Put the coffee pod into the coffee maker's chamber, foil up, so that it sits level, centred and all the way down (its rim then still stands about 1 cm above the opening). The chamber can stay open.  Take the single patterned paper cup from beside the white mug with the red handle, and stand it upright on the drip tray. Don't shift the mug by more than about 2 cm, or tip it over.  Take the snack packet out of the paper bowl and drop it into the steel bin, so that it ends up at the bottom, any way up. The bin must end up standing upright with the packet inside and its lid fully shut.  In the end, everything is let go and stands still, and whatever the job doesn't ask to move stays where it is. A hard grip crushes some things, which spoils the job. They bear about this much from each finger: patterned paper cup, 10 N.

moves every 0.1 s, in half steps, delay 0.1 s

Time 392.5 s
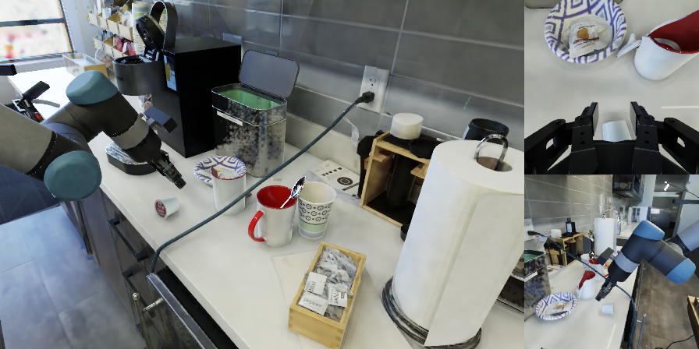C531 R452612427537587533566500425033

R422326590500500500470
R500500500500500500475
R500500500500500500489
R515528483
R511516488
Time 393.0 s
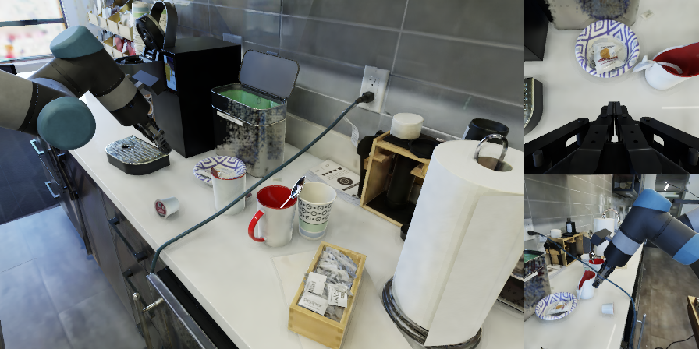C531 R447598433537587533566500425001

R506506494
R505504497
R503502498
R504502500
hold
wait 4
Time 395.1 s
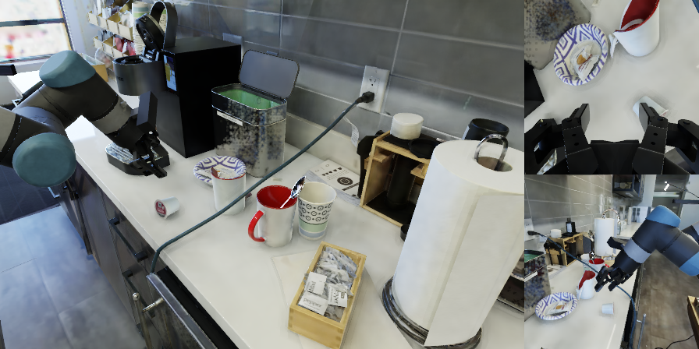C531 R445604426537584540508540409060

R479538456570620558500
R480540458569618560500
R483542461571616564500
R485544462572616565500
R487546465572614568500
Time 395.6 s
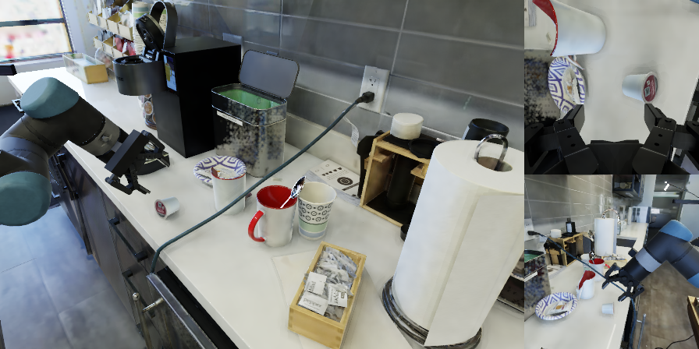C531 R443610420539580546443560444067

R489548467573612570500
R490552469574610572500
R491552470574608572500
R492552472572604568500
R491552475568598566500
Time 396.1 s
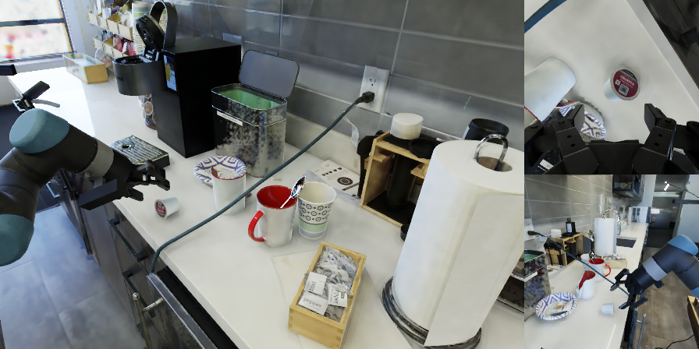C531 R442617415541575553410542511067

R495550482558584558500
R500550488550572549500
R506552501537552536500
R512556511525534524500
R513552518514520515500
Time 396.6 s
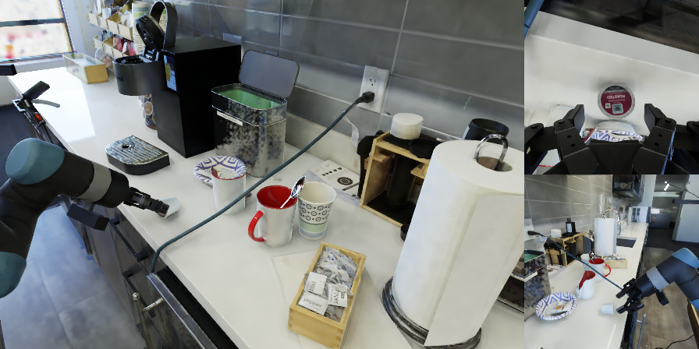C531 R442624413543570556417507556067

R513548520508510509500
R509536518503506505500
R505524511
R502514506
R499506503
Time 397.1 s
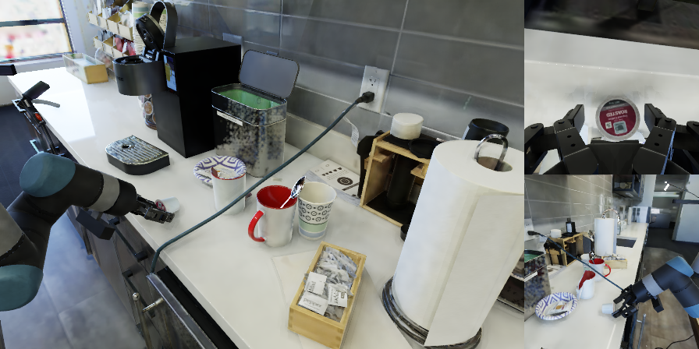C531 R444630415544570557421500561067

R499502503
hold
hold
hold
hold
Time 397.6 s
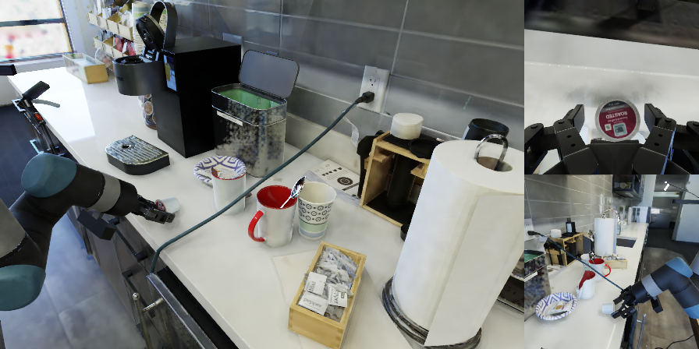C531 R444631415544570557421500561067

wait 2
R497498499
R496496500501498497500
R496496500501498497460
R496496500501498497460
R496498500501500497460
hold
R498500501500500500460
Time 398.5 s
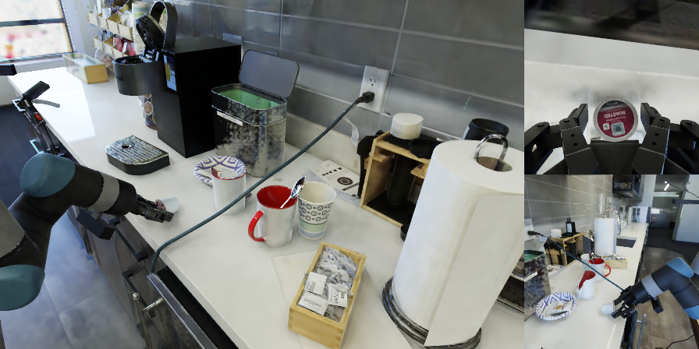C531 R444631416544569557421500561053

R498500501500500500460
R500500500500500500460
R500500500500500500460
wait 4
R500480500
R500460500
R500412500498498501490
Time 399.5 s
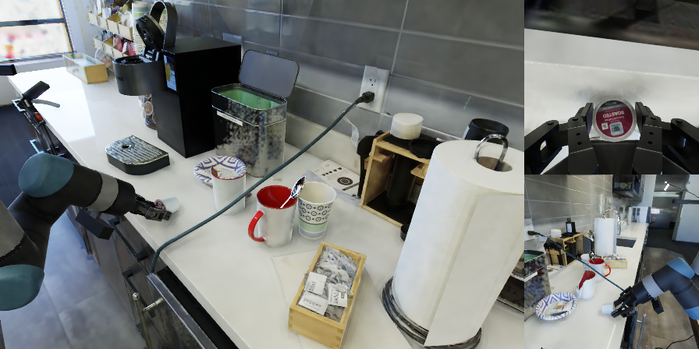C531 R443630416544569557421500561046

R499370503
R488344515486480492490
R476330525475464487490
R461342539461442480490
R450354548451428474490
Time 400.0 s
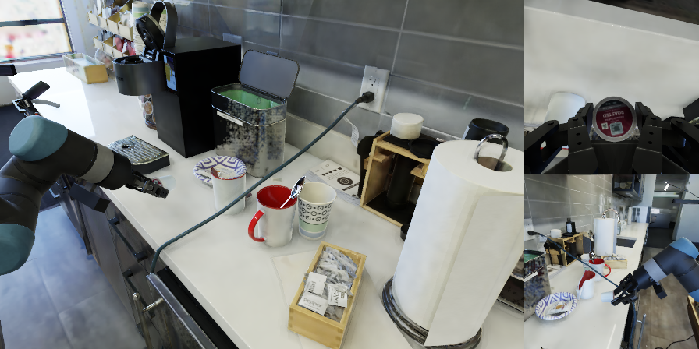C531 R442613417541572556417505555046

R443370555444418472490
R438380558440412469490
R436386560439410468490
R437388561439408468490
R438390563438408466490
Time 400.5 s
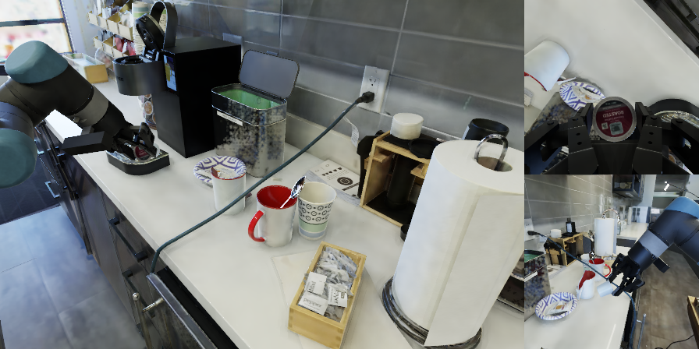C531 R434594426530582549405527513046

R438390563438406466490
R440392569440406465490
R440394574441406464490
R440396581445406462490
R441398590447404458490
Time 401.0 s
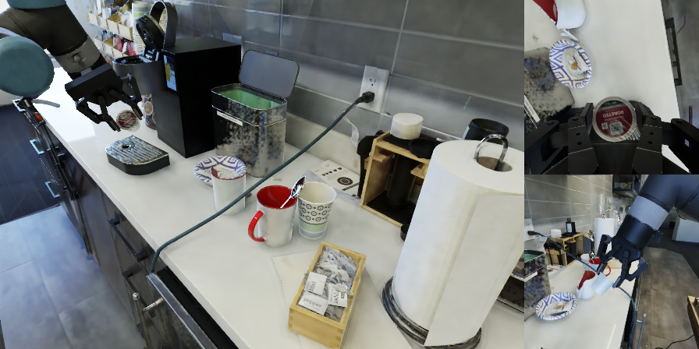C531 R425579436525591534418539457046

R442400599452404455490
R443402607458402453490
R445406618463402450490
R444408625468400449490
R444410632472400449490
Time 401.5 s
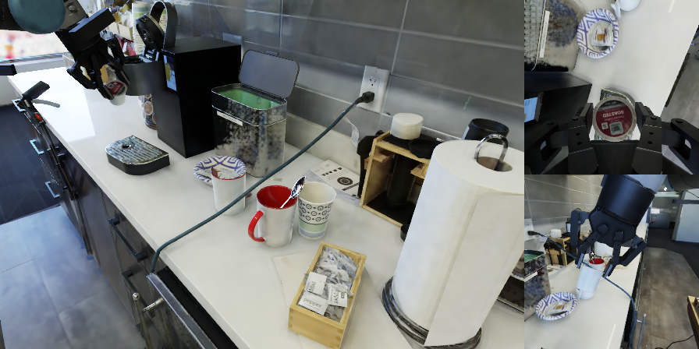C531 R417564450532591526461538416046

R445412637474400448490
R440416640474400448490
R437418644474400448490
R426430644472402452490
R417440642469404455490
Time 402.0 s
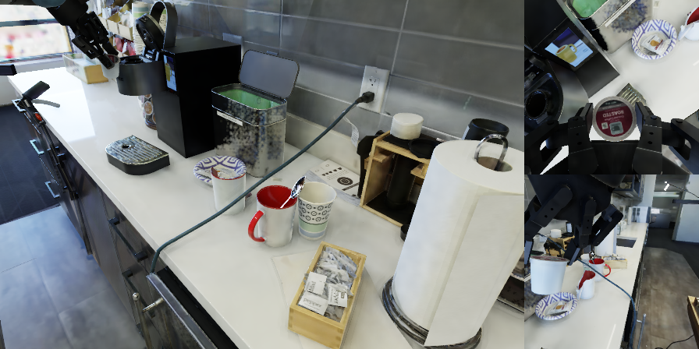C531 R408552471540586532518527406046

R414456630470416460490
R413470617471426466490
R426482592476444473490
R441490571480458480490
R461494546487472487490
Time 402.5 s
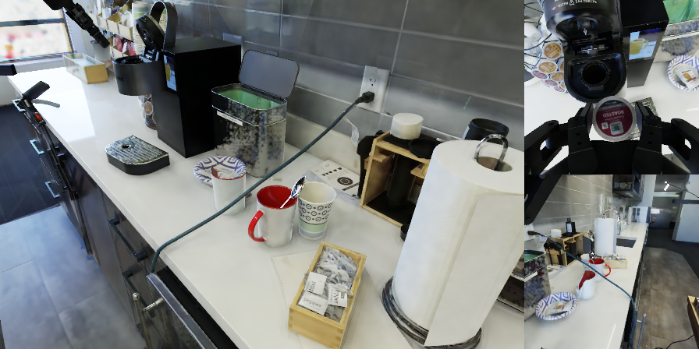C531 R396546489542583537559506420046

R475496528493484493490
R486496516495492496490
R493498507
R498498504
hold
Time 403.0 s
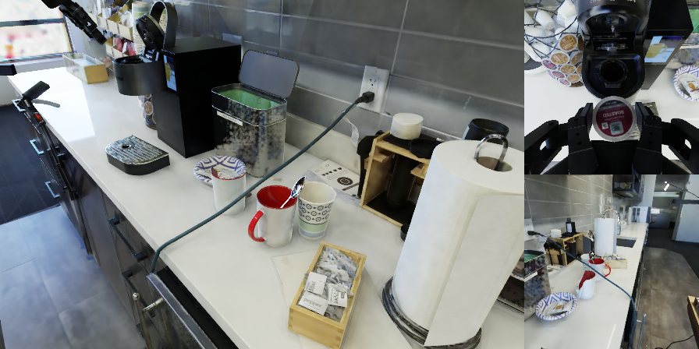C531 R392545494542583537566500425046

hold
hold
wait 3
R516500514
R532500527
R564500556
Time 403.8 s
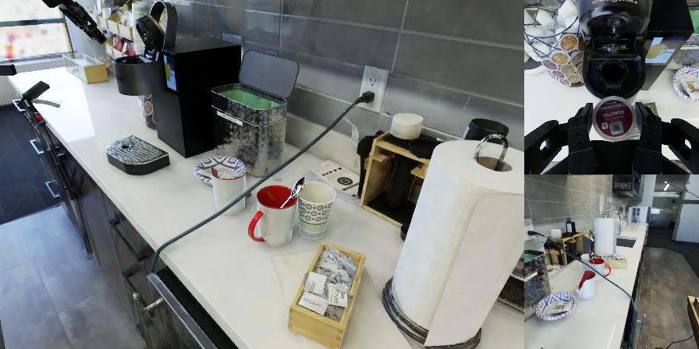C531 R392545494542583537567499425046

R591500580
R600506586
R600514586
R578536564
R556558543
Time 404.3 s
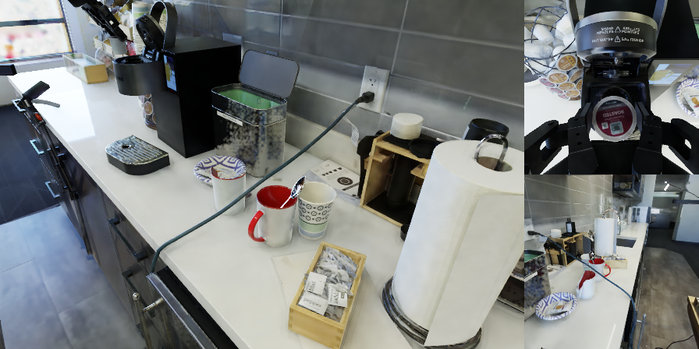C531 R404546505542583537567499426046

R534564524
R519564512
R510560505
R507554503
R506540501501500502518
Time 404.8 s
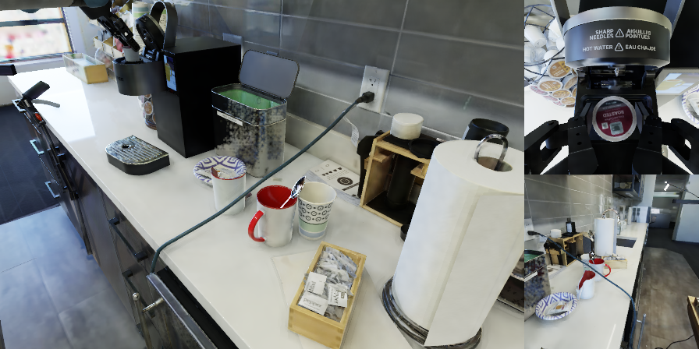C531 R409554509543582537567499426046

R504528500501500502518
R504518500500500500518
R503512498500500500518
R503508498500500500518
R503506498500500500505
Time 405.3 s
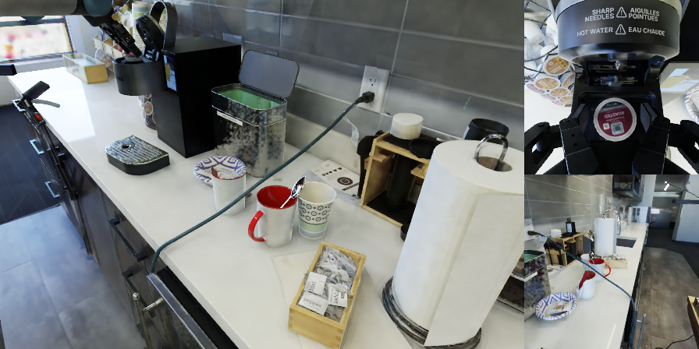C531 R409557510542582538567500426062

R503506498
R503502498
hold
hold
hold
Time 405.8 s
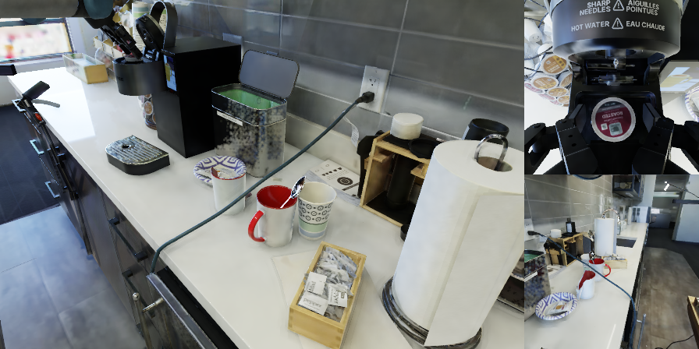C531 R409558509542582538567500426064

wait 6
R491482494
R484466486
R480444468
R478428450
R511442420
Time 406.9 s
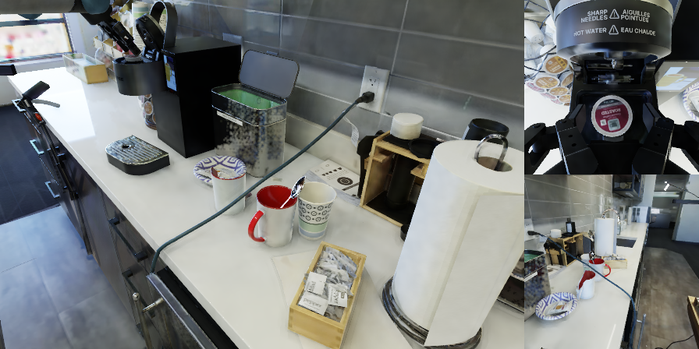C531 R408555507542583538567500426064

R545460396
R586486370
R617504352498500501500
R638516344499504506500
R650524341498506508500
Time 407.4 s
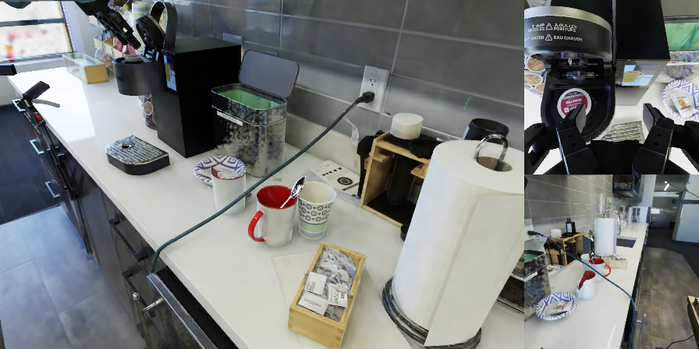C531 R416549492542583538567500426064

R658532343497508514468
R665538346496512517468
R669542352496514519468
R673546355495516522490
R676550360496518527476
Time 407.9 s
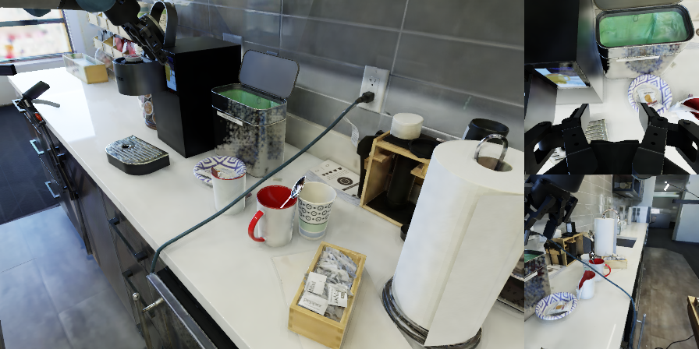C531 R440553469538586534563503423049

R677552361494520528490
R678554363493520530500
R680554365493522530500
R681554367494522532500
R682554368494522532500
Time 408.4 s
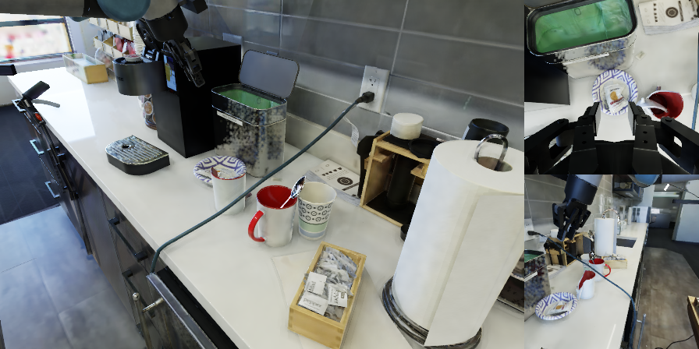C531 R467560448529591528554509416032

R683556367494522532500
R683556367494522532500
R683556367493520533500
R683556367493520533500
R683556367493520533500
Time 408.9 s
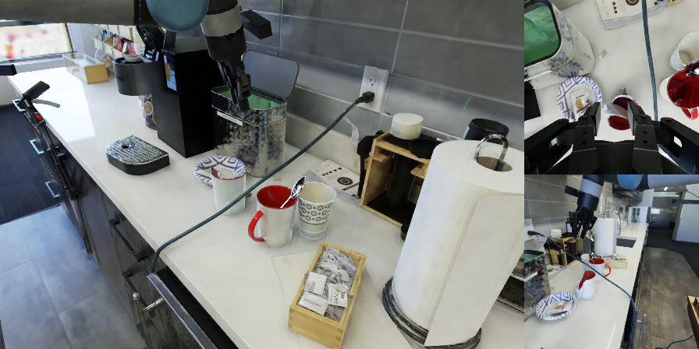C531 R494567428516596523542514411032

R683556367494522532500
R681564367493522530500
R679570368493522530500
R659596380494518525500
R639620391495514522500
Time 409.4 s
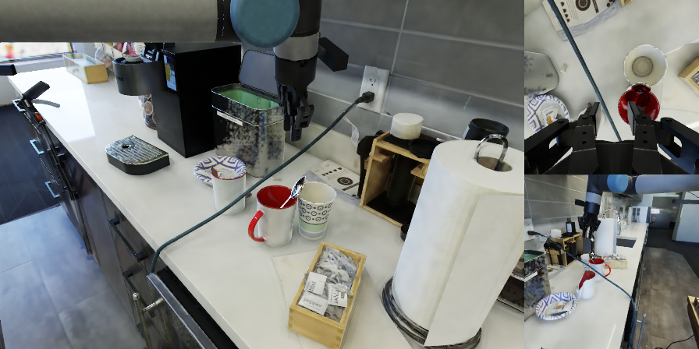C531 R521574409503598518530517406032

R605634415498510515500
R577640435499506510500
R549622455499504506500
R533600470
R519572481
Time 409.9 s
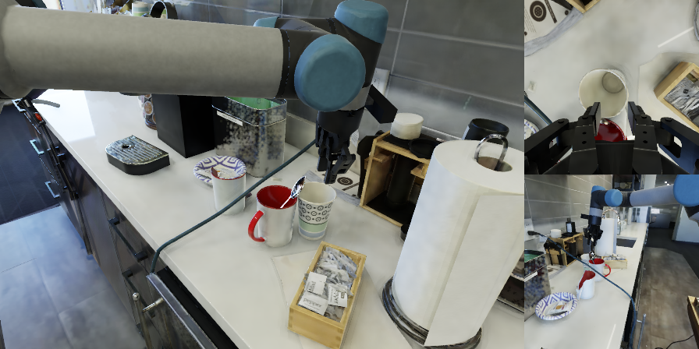C531 R537591396497598517524517404032

R510550489
R506534494
R502524496
R502518496
R501516497
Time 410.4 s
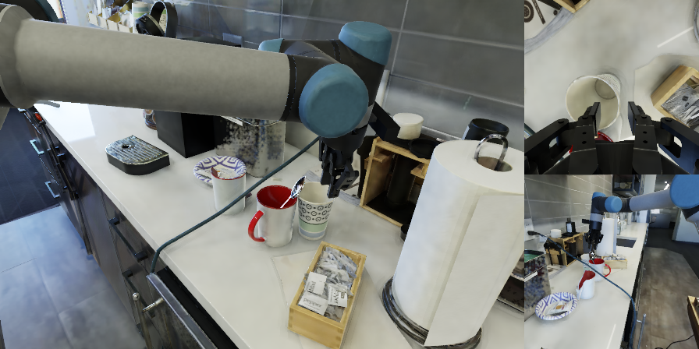C531 R538597395497598517523517404032

R501514497
R501510497
R500506500
hold
hold
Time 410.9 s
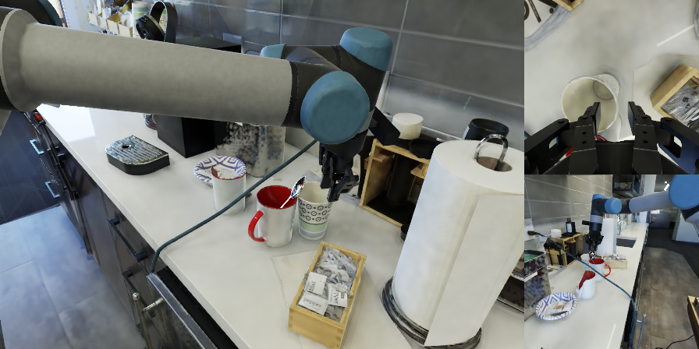C531 R539599394496599517523517404032

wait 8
R493510500
R486522497
R483540499
R481554500
R486562504
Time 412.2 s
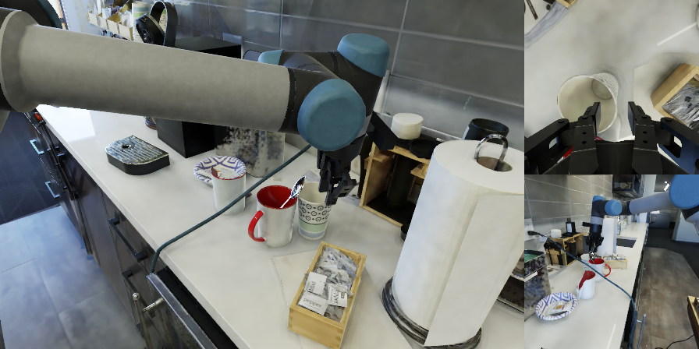C531 R537602394496599517523517404032

R488566507
R492560510
R495554510
R495540508
R497528507
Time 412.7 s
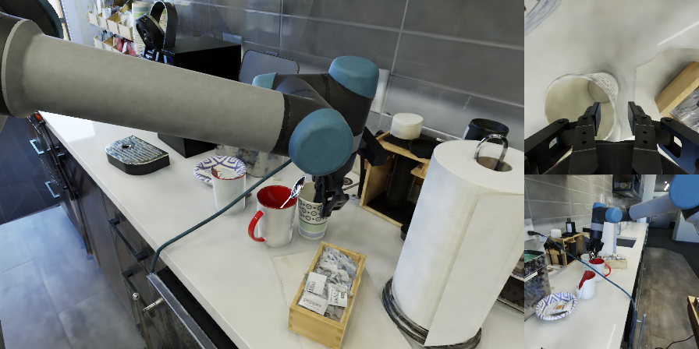C531 R536610395497599517523517404032

R498520504
R497514502
R498510501
R498510501
R498508501
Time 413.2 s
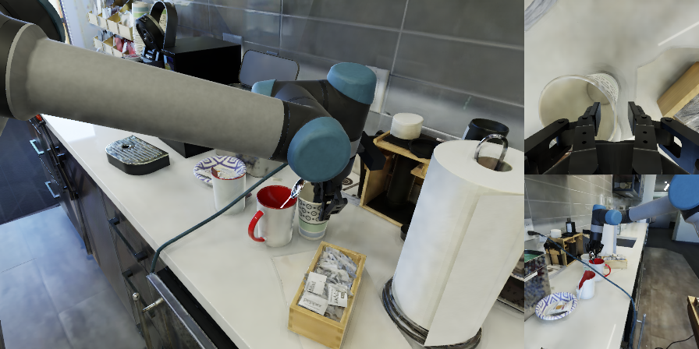C531 R536612395497599517523517404032

R498506501
hold
hold
hold
hold
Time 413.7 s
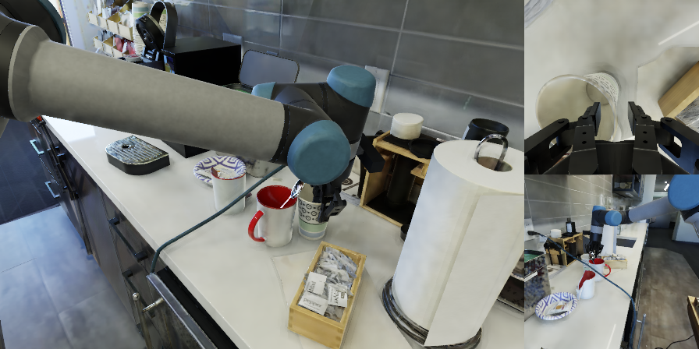C531 R536613395496599517523517404032

hold
R500498500501500502476
R500498500501500502476
R500498500501500502476
hold
R503498498500500500484
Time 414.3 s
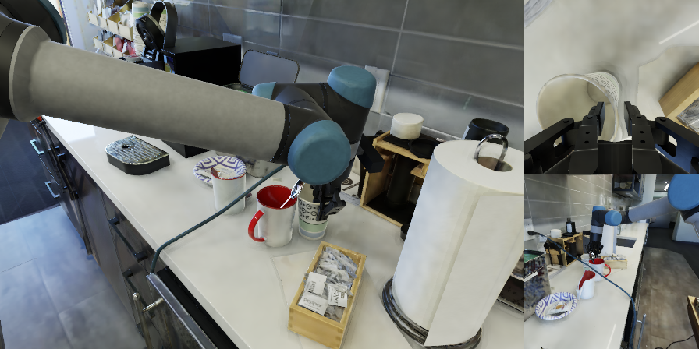C531 R535613396496598517523518404016

R503498498
R503498498
hold
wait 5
R499500503508500502500
R499498506517500504500
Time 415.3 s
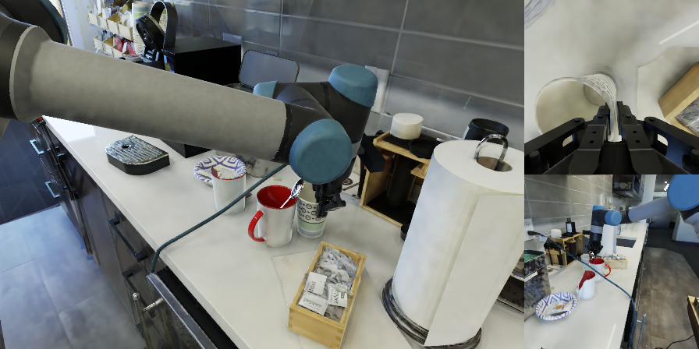C531 R536613396496598517523518404008

R504490507519500504500
R511484507522500505500
R528464503520500506500
R547446499520500506500
R552426496519502504500
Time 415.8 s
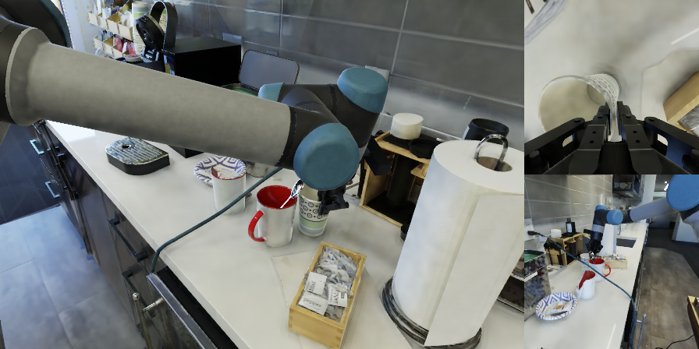C531 R537611396494596526522527406008

R551410491519502504500
R537384488521502503500
R524362485522502505500
R511342484525504506500
R501330483525504506500
